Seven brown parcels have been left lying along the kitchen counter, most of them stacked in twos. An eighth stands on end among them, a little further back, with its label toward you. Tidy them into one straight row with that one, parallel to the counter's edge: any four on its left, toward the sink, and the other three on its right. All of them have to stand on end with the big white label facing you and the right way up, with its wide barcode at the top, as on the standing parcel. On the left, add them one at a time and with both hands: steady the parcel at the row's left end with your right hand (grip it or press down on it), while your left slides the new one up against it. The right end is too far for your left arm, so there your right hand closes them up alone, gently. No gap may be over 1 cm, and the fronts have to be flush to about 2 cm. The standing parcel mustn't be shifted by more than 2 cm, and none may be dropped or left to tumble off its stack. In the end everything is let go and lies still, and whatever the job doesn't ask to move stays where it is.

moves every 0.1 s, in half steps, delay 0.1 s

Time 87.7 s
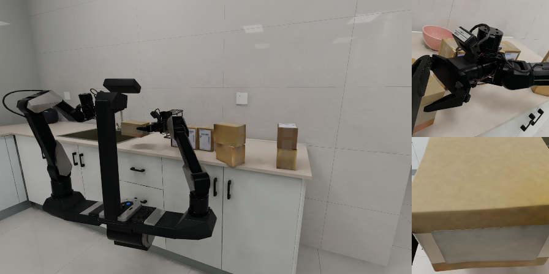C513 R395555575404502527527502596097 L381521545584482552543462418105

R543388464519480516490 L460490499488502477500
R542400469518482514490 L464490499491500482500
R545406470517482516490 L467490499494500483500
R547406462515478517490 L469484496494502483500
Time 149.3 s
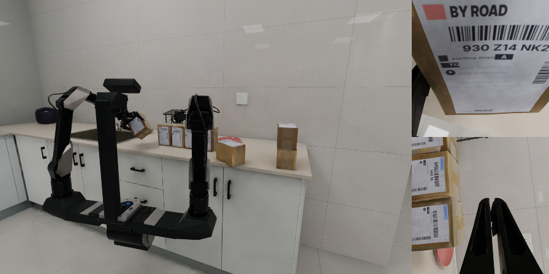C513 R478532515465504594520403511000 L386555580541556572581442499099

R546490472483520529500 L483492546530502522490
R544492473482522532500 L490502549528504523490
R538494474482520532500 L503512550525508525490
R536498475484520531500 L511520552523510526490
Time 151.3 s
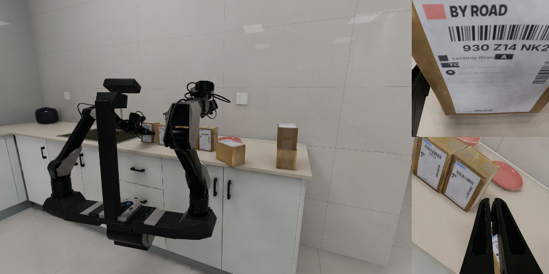C513 R495523498500514599592462506000 L397576608536534587592501462099

R510520496488510519500 L509508495
R512518493487514529500 L509506495
R509518495489510521500 L509506495
R507518496489508516500 L509506495
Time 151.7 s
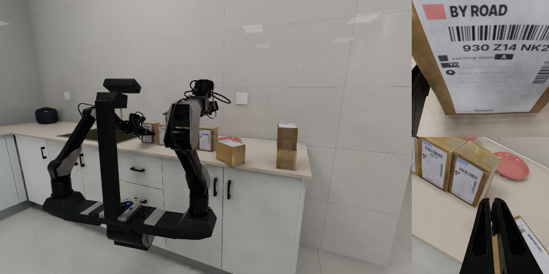C513 R496523496503517599597475501000 L397576609536534587592500462099

R509520495489510521500 L509506495
R508518497490508514500 L509504495
R506518501490504504500 L507504496
R502518503492502503500 L505504497
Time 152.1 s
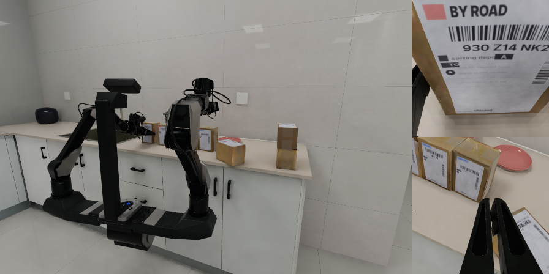C513 R497523495506518598598483498000 L397576608536534587592501461099

R503522505492502503500 L503502498
R503522505492502503500
R505522504492502503500
R504516502494502501500
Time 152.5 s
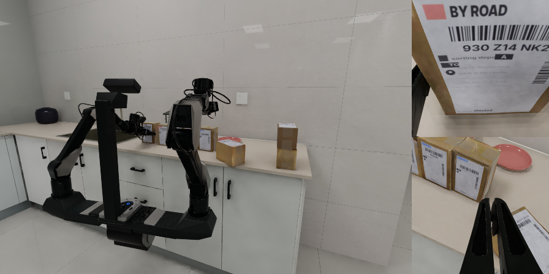C513 R497524495506519598599483497000 L398576608537533587592501461099

R504512502
R502508503
R499504503
hold
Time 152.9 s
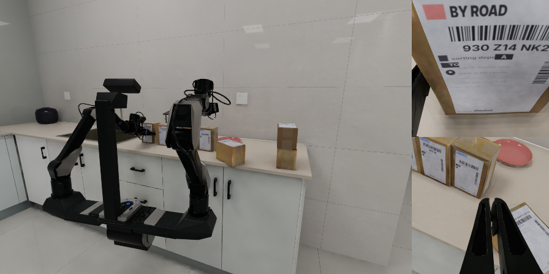C513 R498525495507521597599484497000 L398576608537533587592501461099

hold
hold
hold
L500500500500500500514
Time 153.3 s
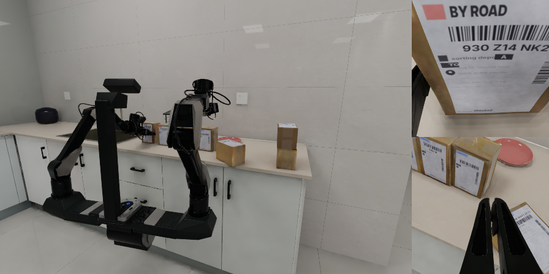C513 R497525496507521597599484497000 L398576608537533587592501461100

L500500500500500500507
L500502500500500500506
L497496502
L497496502
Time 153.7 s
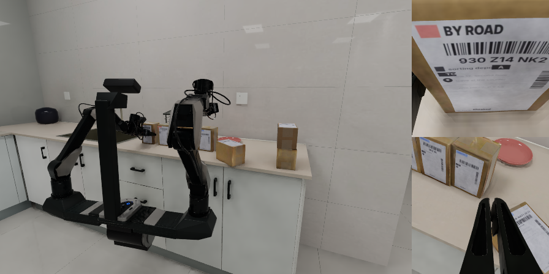C513 R497525496507521597599484497000 L398577608537535586592501460105

L497496502
R484508519495502503500 L492478486
R469514541491506505500 L484462470
R436512561493496504500 L482448464
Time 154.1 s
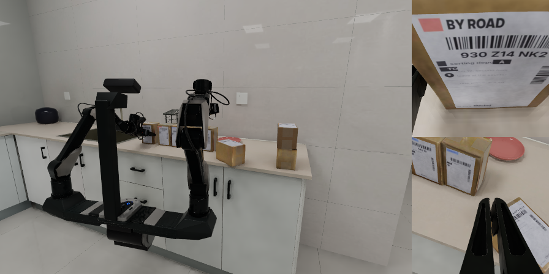C513 R497527498513524596598486490000 L397575605537535586592501460105

R433504567498498504500 L485452465
R438502567500500504500 L486462466
R460502541 L492478479
R466506544500500500500 L492482484
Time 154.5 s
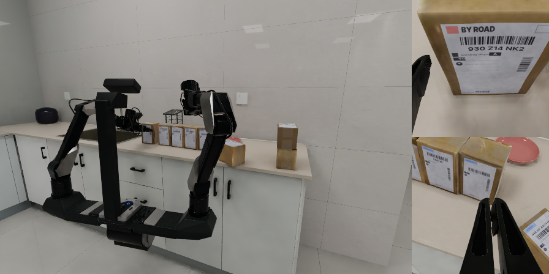C513 R487528509513526596599488490000 L394566600537533587592501460105

R468504555501504502500 L491484482
R460512569499504503500 L488480477501502502500
R473512547 L492480484
R475514546498502501500 L486490490504506502460
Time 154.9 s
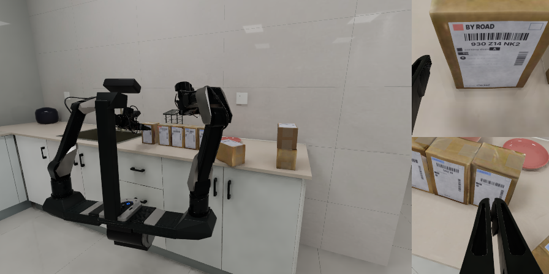C513 R481529520516525595599489487000 L392563596537533587592501460105

R471512556 L480498491505510504460
R462518568498502501500 L472498494508508505460
R475518546 L477494498506504501460
R472514546 L473500498506508501460
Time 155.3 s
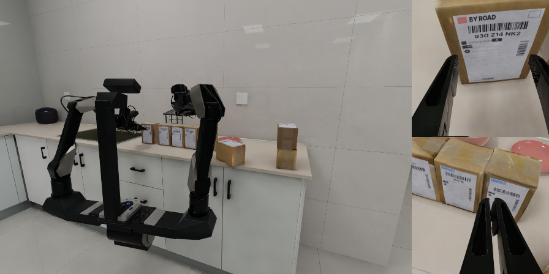C513 R476532529517526595598490485000 L389564594542532585589505454044

R468510555 L466508498507512503460
R458514566 L452512499508510505472
R472516546 L465508500505506504489
R469512545 L463516513503506501500
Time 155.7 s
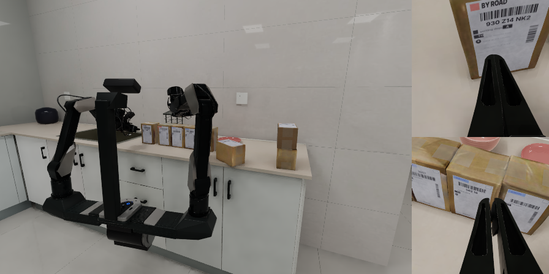C513 R470534540517526595598490485000 L384566594550530582584509446000

R463506554 L458526524504510500500
R453510564500498500500 L443540533503508501500
R468512543 L457534522
R468510543 L467524527504506502500
